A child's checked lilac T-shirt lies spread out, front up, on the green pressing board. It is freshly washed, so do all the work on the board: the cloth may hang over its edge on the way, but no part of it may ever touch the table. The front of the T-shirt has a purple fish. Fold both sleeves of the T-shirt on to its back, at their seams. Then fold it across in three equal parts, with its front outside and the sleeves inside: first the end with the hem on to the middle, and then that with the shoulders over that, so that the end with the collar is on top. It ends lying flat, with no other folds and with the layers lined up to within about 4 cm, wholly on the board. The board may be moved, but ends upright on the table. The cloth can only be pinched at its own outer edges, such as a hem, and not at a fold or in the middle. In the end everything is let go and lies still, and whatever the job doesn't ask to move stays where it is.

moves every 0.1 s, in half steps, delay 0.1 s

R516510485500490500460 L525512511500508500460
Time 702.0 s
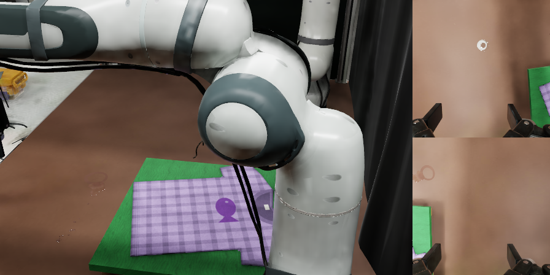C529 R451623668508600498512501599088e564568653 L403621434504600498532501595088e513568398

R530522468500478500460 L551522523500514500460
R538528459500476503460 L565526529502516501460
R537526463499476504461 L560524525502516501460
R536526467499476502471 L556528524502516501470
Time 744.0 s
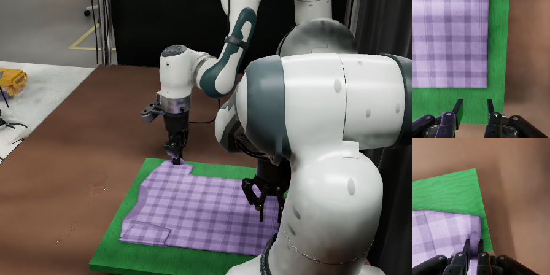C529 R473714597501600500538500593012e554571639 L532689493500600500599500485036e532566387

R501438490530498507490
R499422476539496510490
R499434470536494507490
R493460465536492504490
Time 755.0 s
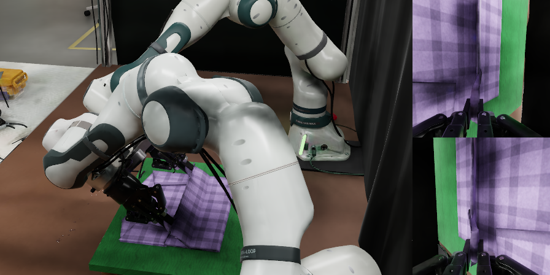C529 R484704570576564490437577510012e522599624 L474704508575565488564424491012e495598445

hold
hold
hold
hold
R494496500500498500516 L494494500501500498516
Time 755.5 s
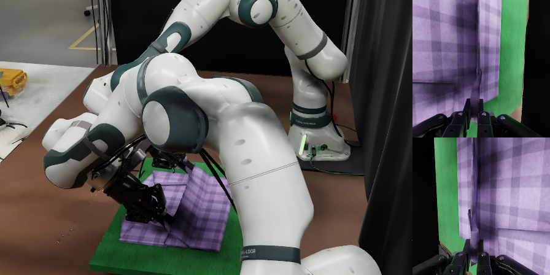C529 R484703570576564490437577510012e522599624 L474703508575565489564424491012e495598445

R487490502500498500516 L489490501501500498516
R473476504504504514516 L475478505500498513516
R462468504506508526507 L465470510499494528508
R459470505507508535500 L461472512500494537500
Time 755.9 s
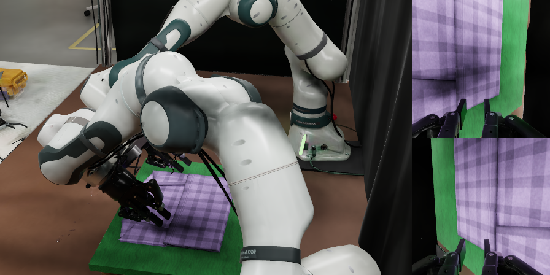C529 R479700570572569490432572513028e523597624 L469700509572569490568427491028e496596443

R459484505508508533500 L459482508501494535500
R451506505510508532500 L450508510501494533500
R449510507510508532500 L450512513501494533500
R451512505508508533500 L451514514500494534500
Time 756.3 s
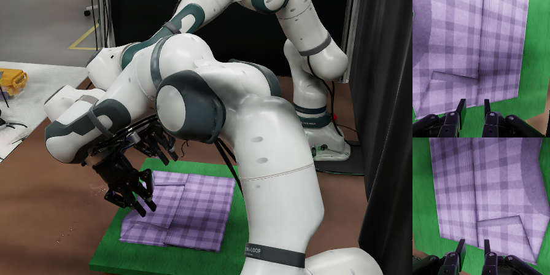C529 R469697571552585491418553521028e531589625 L460697512552585494585447494028e502589440

R454516505508508533500 L454516514500494534500
R455526506508508533500 L457526511501494533500
R455530506508508533500 L458532509503494534500
R478520505504506520500 L478520505502496520500
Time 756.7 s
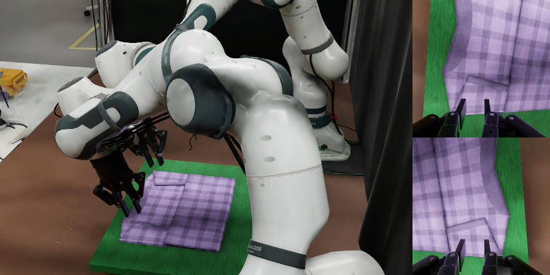C529 R458701572529595494409530529028e536585625 L449701516530595497595470497028e506587439

R485518503503504515500 L486518504500496518500
R479520503506506518500 L479522503500496521500
R480528504506506521500 L482530503500496521500
R494516500504502511500 L494518500501498511500
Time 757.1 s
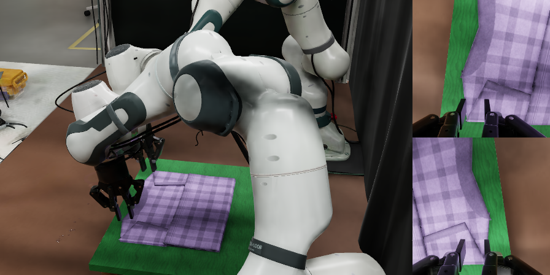C529 R454706572516599497407516534028e538584624 L446706517516599499599484500028e509586440

R493510505502502510500 L490510499499498510500
R492510506504504511500 L493512499498498512500
R497516500502504513500 L497518500500498513500
R498514499502502510500 L497516500501498511500
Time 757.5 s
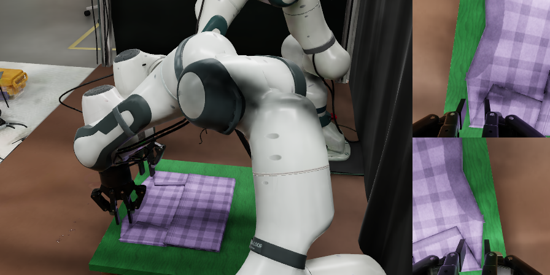C529 R452709572508600499407508536028e539584623 L444709517508600499600492501028e511586440

R495510503502502510500 L493514496501498511500
R495512506502502510500 L496512499499498510500
R497512503502502510500 L497512500501498508500
R499504502 L496506499
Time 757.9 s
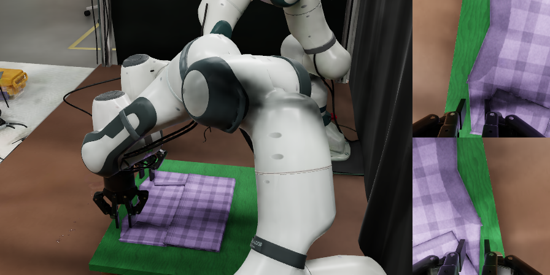C529 R452712572502600500407501537028e540583622 L444712517502600500600498503028e512586441

L497502497
hold
hold
hold
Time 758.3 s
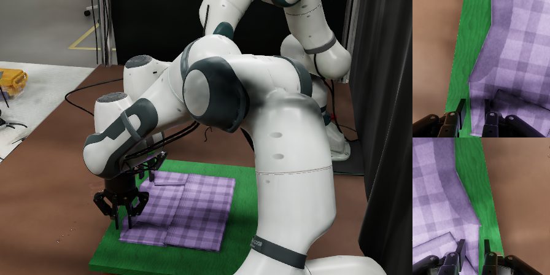C529 R451713573500600500407500538028e540583622 L444713517501600500600499503028e513586441

hold
hold
hold
hold
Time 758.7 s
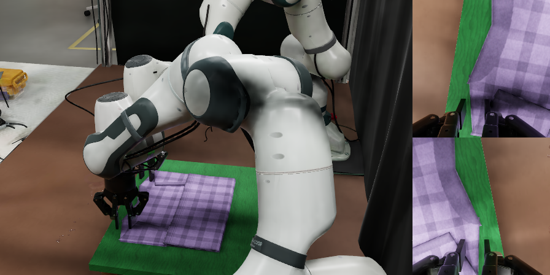C529 R452713573500600501407500538028e540583622 L443713517500600500600500503028e513586441

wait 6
R500504500500502500472 L500504500500496500472
R500506500500504500472 L500506500500492500472
R500506500500502500475 L499506502500494500475
R498504499500500500486 L499504502500498500484
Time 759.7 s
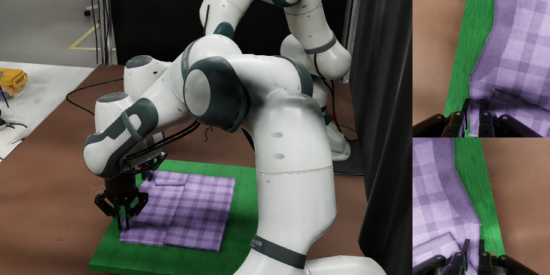C529 R452713573500600501408500539013e540583622 L443713517500600500600500506014e513586441

R496502499500500500489 L500504503500500500489
R496502499500500500489 L500504503500500500489
R496502499500500500489 L500504503500500500489
L500504503
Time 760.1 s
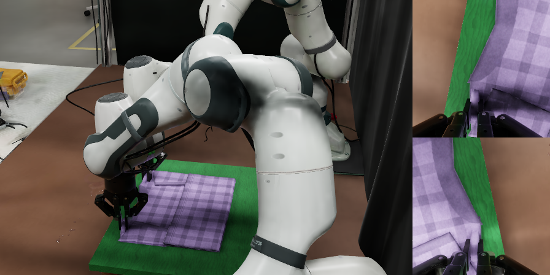C529 R452713573500600501408500539011e540583622 L443713517500600500600500507012e513586441

L500504503
hold
hold
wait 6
R508452499497500513490 L507454498507500511490
